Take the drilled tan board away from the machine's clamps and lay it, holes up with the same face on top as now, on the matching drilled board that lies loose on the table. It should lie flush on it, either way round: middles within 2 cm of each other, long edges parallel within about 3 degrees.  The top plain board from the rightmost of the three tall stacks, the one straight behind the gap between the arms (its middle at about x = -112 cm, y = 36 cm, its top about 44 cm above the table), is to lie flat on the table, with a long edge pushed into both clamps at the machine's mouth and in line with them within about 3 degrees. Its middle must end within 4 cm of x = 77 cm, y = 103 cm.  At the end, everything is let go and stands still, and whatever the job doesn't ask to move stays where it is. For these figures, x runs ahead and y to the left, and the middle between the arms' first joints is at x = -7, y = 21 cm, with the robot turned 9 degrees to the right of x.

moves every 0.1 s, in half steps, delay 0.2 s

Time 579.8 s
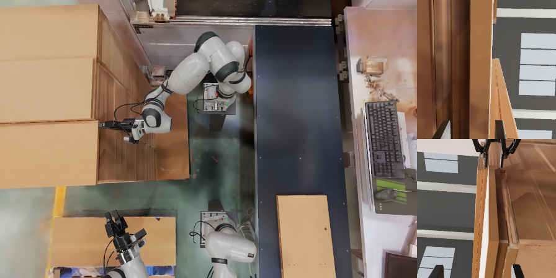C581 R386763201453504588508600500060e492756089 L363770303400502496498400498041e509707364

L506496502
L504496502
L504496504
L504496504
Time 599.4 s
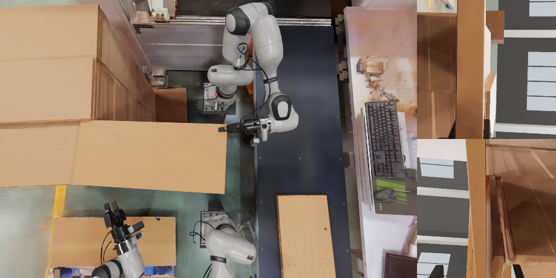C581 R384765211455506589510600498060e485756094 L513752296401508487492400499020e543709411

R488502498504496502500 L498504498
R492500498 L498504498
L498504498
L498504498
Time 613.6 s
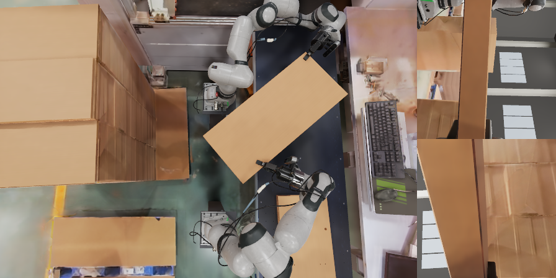C581 R564781261408505538502600493020e554709176 L632779402436497423504400501021e568759450

R577458468506482506490 L530514497494490496490
R585464465504480506490 L532520497494488496490
R569454468504482506490 L526508495494490496490
R571460468506482506490 L526512495494490496490e502526506
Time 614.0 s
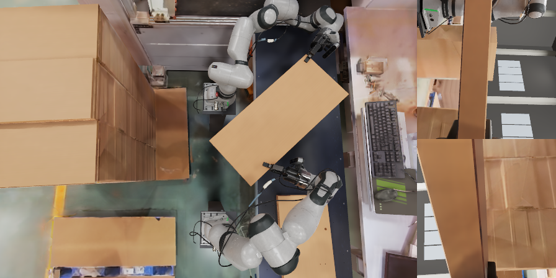C581 R574787258406504535502600493020e563714183 L636786402440496420505400501021e570763450

R573464470504482506490 L528516495494490494490e502530506
R579470468504482504490 L530522497494490494490
R565458472504484504490 L524510497492492494490
R565464472504484504490 L524514495492492492490
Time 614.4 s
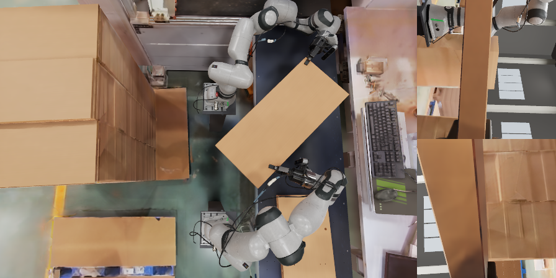C581 R583794256405504531502600493020e571721188 L640793402443496418505400501021e571768450

R565470472504482504490 L522518497492492492490
R571478472504482504490 L524526497492492490490
R557464476504484504490 L520510497492492492490
R555470476504484504490 L518514497492494492490
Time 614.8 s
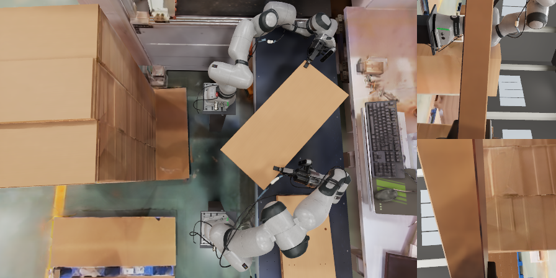C581 R592801254404505527503600492020e578729192 L643802402446496416504400502021e572773451

R557476478504484504490 L518518497492494490490
R561484476504484502490 L520526499492492490490
R561494478504484502490 L520536499492492488490
R559500478504484502490 L520540499492492488490
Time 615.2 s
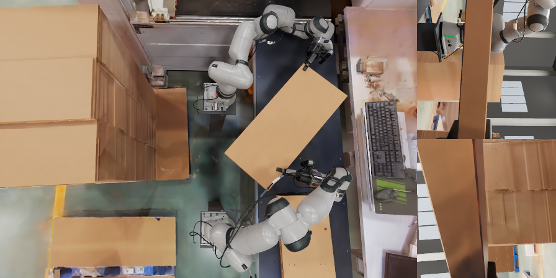C581 R599811252403506524505600492020e585738195 L645811402449497414503400502021e574778450

R557500480504484502490 L518540499492494488490
R553502482504484500490 L518540501492494486490
R551502484504484500490 L518540503492494486490
R546500485504484500490 L518536503492494484490
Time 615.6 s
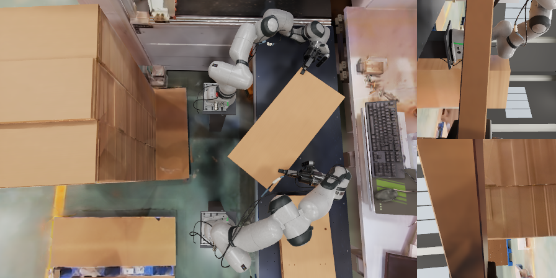C581 R605824250403509521507599492020e591749196 L647824402451497413501400503021e576784449

R544504487504486498490 L516538504492494484490e516514486
R542508489504486498490 L516538504494496484490e520512485
R540506489504486496490 L516536504495496482490
R536498491504488498490 L518526505494496484490
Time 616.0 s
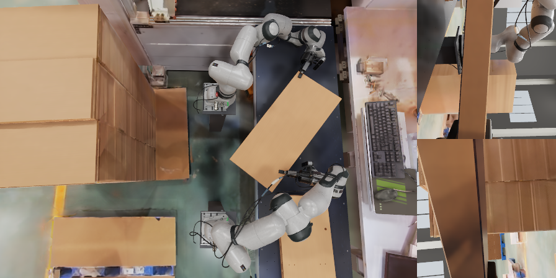C581 R610837249402511518510599492020e596760197 L648836402453498412498400503021e578790447

R536492491504488498490 L516522506494496484490
R528468493502490500490 L514504506497496482514e512486492
R524448495502490500490 L512490506501498478500e504464502
R520434497500492500490 L512480506507496472509
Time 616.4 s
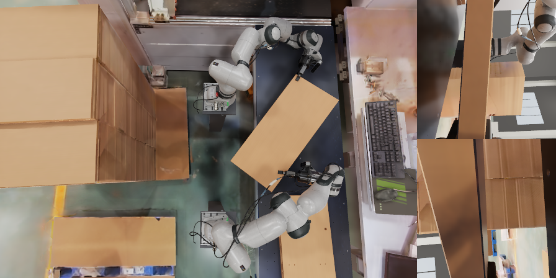C581 R613850248402515517513599493020e599770197 L649847402455500411495400502021e581793445

R514424496502492502490 L514474506515496464500
R510420498502494502490 L510476506521496459504
R506420496500494504490 L500476506523498457506
R502422496498494504490 L492484506525500455511
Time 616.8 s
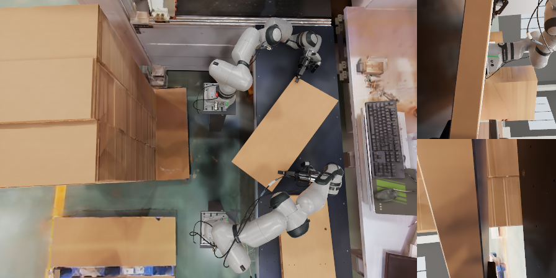C581 R615855248403519515518598492020e599774197 L651853401458507410489401498030e581792445

R498422496498492506490 L488490508527500455500
R496422494498492506490 L486492508527500455509
R494422494498494506490 L486492506527500455507
R494424492496494506490 L484492504527500455511
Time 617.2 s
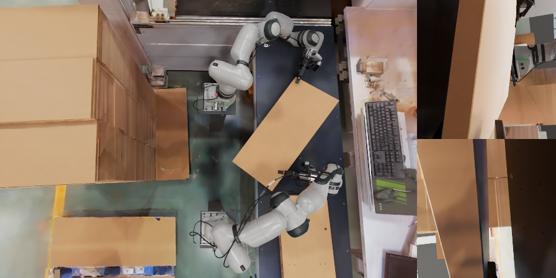C581 R616858249404523515522597491020e599774198 L652857401462523411476404485041e577783448

R492422490496494508490 L484490506527500455506
R492416490498494508490 L484482506521502461500
R492416490498494510490 L484480508521502465507
R494418490496494508490 L488482506521502465507
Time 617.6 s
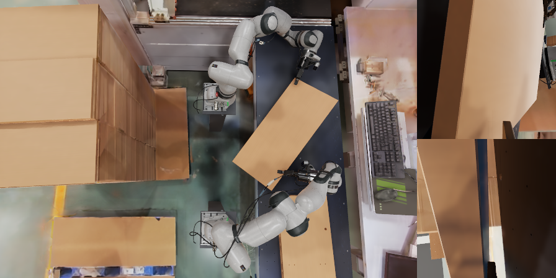C581 R616860249405526515525596490020e599774198 L652861400469538413465410473053e571776452

R494420492496496506490 L490488506521502465505
R496422492496496506490e496456492 L490488508519504467500
R498424492496496504490 L488486508517504469500
R498426492496496504490 L490488508517504469500
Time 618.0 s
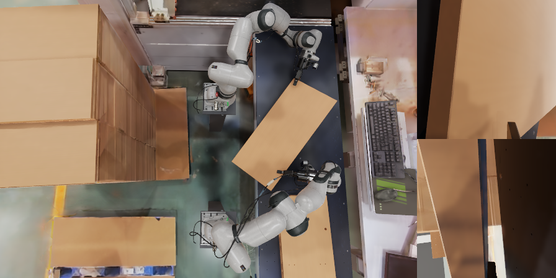C581 R615861249404526514524596490020e599774199 L652863400474547416459416466061e566770453

R500422494 L492484508515506470500
R502420494 L492480508513508474500
R504420496 L492478508511508476500
R504420496 L494476508509508478500
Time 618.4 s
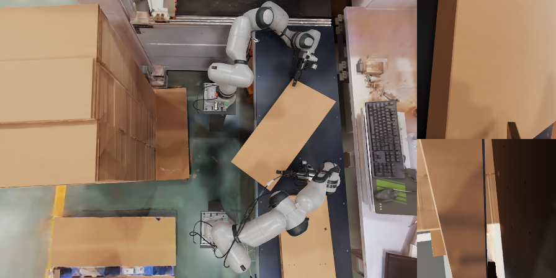C581 R614862249404526513524596489020e599774199 L651864400478552418455419461061e563767454

R504420496 L496476508507508478500
R504426498 L496474508507508480500
R502438502 L492476504504508484500
R500458504 L490480498502508488500
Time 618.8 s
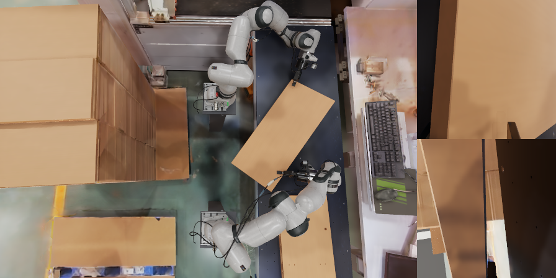C581 R614858248404526511525596488020e598772199 L651864401480555419452422459061e562765454

R498478506 L490488490500506494500
R496494508 L492496486
R498506506 L494514494
R500508506 L498524500
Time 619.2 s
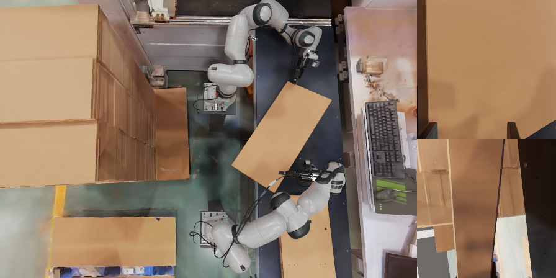C581 R615851247404525511524596487020e598768198 L651859401481558421446427459061e559761454

R502508506 L502524504
R502508506 L506520504
R504506506 L512514502
R504506506 L516508498
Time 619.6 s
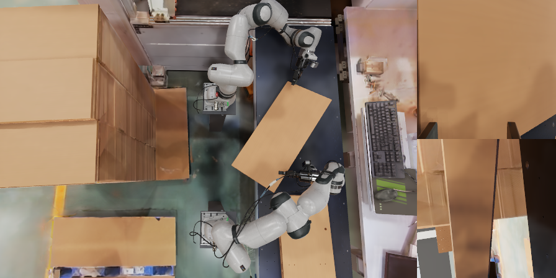C581 R614851247404524511523597488020e598768198 L649860401479558421446426460061e559760454

R504506506 L516504498
R504506506 L512504498
R504504504 L508506498
R504502504 L506506498
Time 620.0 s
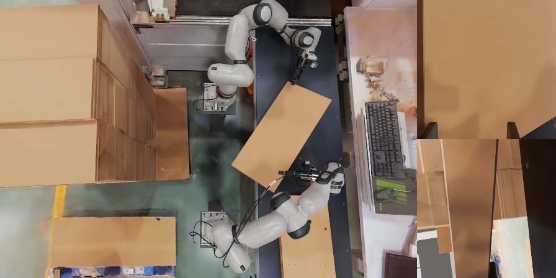C581 R614851247404524512522597488020e598768198 L649861401480558421446426460060e559761454

R506502504 L502506500
R506500504 L502506498
R506502504 L506506504
R504504504 L508506510
R502506504498500498490 L515504520
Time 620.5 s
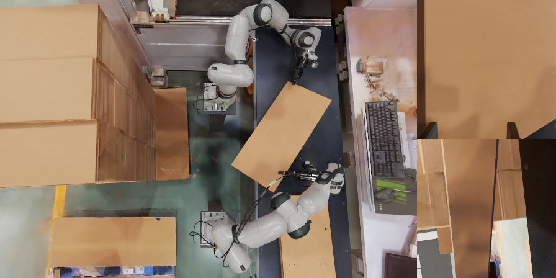C581 R614851248404524512522597488020e598768198 L650861401480558421446426460060e560761454

R500508502 L521504529
R500508502494500500490 L523504537
R500510500492500500490 L523502541
R498512500492500500490 L519496543
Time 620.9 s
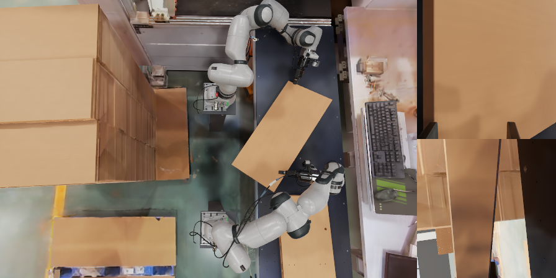C581 R615852248404524512523597488020e598769198 L653861403482558420446426459060e561762454

R496512500490500500490 L517492545
R496512502490500500490 L511492540
R496512502488500500490 L507492534
R494514502486500498514 L499492524
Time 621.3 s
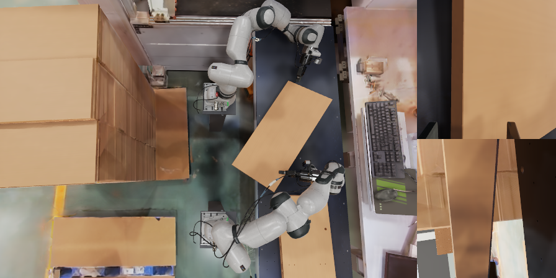C581 R615852248404525512523597488020e599769198 L658862408482558420446426458060e564765453

R494516500484500494500 L493492518
R492522500478500487510 L490492512
R494528500475500481500 L488492512
R492534500473500475504 L488490510
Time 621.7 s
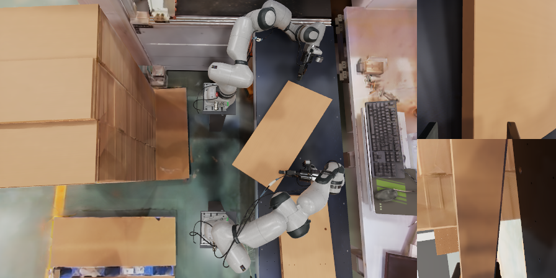C581 R615853248404525512524596487030e598770198 L660862411482558420447426459060e566767453

R490536500473500471506 L486490512
R488536496471500469509 L490492510
R488536490471500469500 L492494508
R486534486471500469510 L494496504
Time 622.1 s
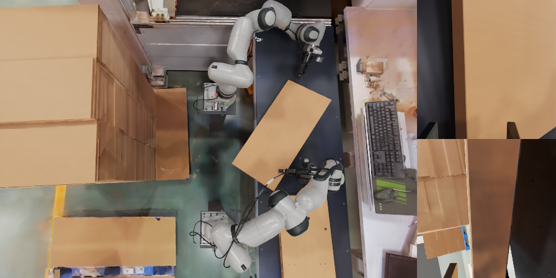C581 R616856250406532511530594481038e597768200 L659861411481557420447426460060e566767453

R489534482471500469507 L496498502
R489526480475498475505 L496498502
R491522478477498475506 L498498502
R493522478477498475506
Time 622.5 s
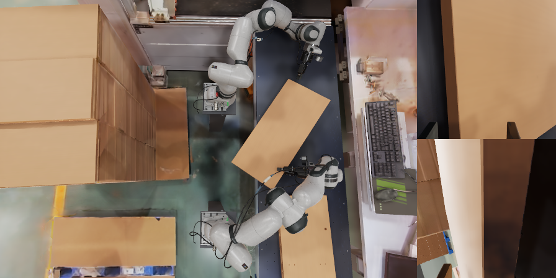C581 R615861252410544507540587473047e592763204 L659861412480557420447426460060e566767453

R495522476477500475506
R495522476479500475506
R497518474479498477500
R497512474481498479500
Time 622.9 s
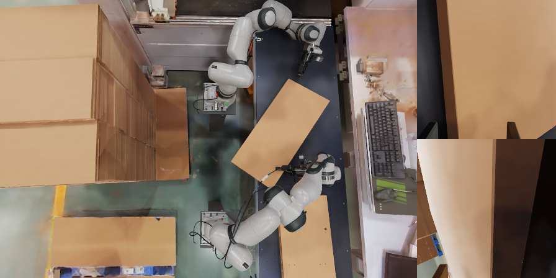C581 R614864252413550505546583468054e589760207 L659861412480557421446426460060e566767453

R499508472482498483500
R501506472484498486500
R501504472486498488500
R503504472486498488500
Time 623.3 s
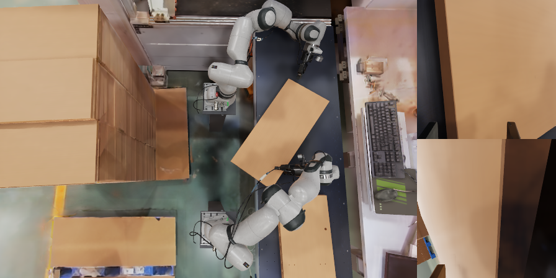C581 R613865252415553504549580466057e587758208 L659861412480558421446426460060e566767453

R503504472486498488500
R501504472488498490500
R499502476490500494500
R495502478494500498500
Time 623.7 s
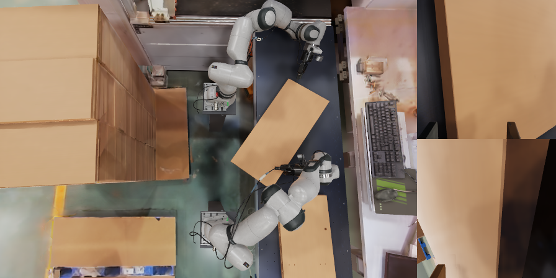C581 R614865252417556502552578464057e586757208 L659861412480558421446426460060e566767453

R495504482
R494506486
R494506490
R496504494
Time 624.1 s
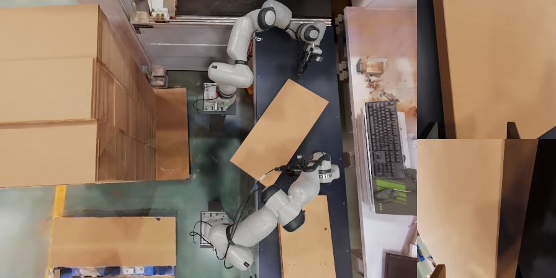C581 R614865250419559500554575462057e585754208 L658861412480557421446426460060e566767453

R500500500500500500500 L500500500
R500500500500500500500
R502520496
R498538490
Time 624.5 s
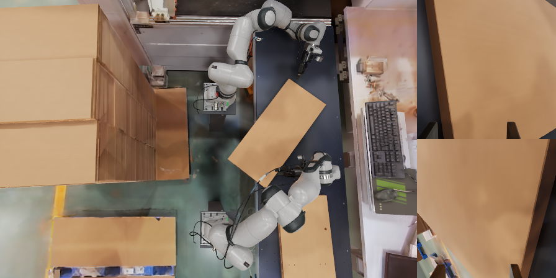C581 R614861249418558500553575461057e585752207 L658861412480558421446426460060e566767453

R500550488
R504580486
R508604484496496498500
R510602486
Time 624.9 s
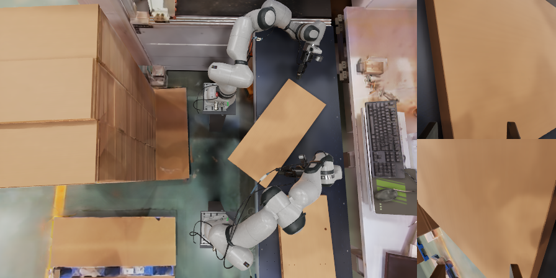C581 R613858249418557501553576461057e584750207 L658861412480557421446426460060e566767453

R520596485498496496500
R531584483500496496500
R541574481502496494500
R549568479502494494500
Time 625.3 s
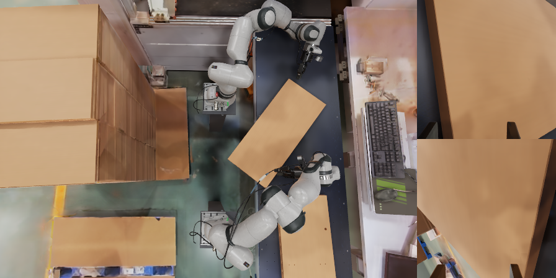C581 R612862248417556500552575459057e585751207 L658861412480557421446426460060e566767453

R553566478502494494500
R551566476502494496500
R547566473502494498500
R543566473502492500500
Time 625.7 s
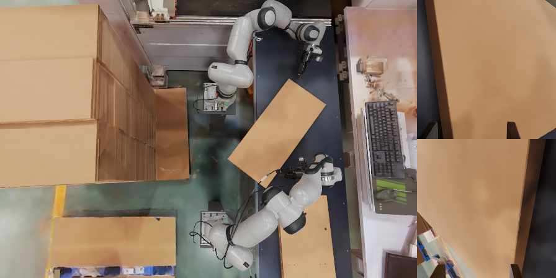C581 R616862246418558500553574459057e586752206 L658861412480557421446426460060e566767453

R537566477502492500500
R535566479504492500500
R533566481504492500500
R533566479504492500500
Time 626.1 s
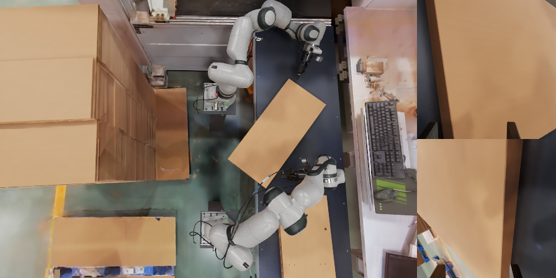C581 R619861244419558501553574458057e587753205 L658861412480558421446426460060e566767453

R531566481502492500500
R529566481502492498500
R529566481502492498500
R524566485504492500500
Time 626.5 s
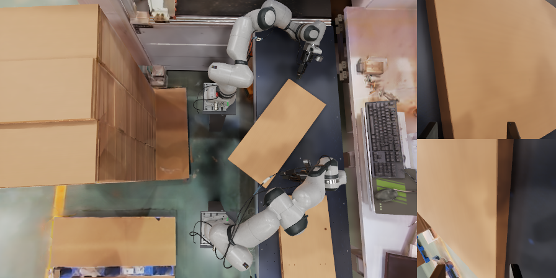C581 R621861243419558501552574458057e589754204 L658861412480558421446426460060e566767453

R522566487504492500500
R520566487504492500500
R518568489504492500500
R518566489504492500500
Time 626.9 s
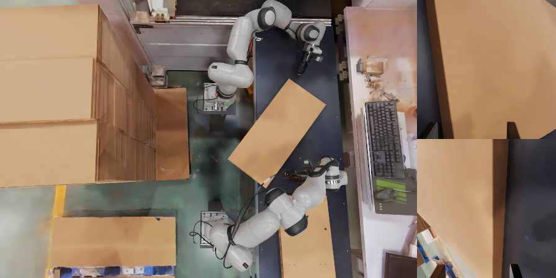C581 R623861242419558501553574458057e589755204 L658861412480558421446426460060e566767453

R518566489504492500500
R516564488502492500500
R510556492500494500500
R504544496
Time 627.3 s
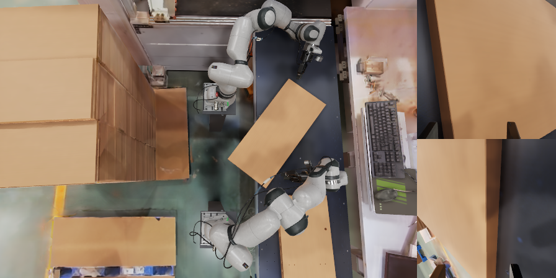C581 R624863241419558501553575460057e590757204 L658861412480558421446426460060e566767453

R500530500
R498516502
R498504502
hold
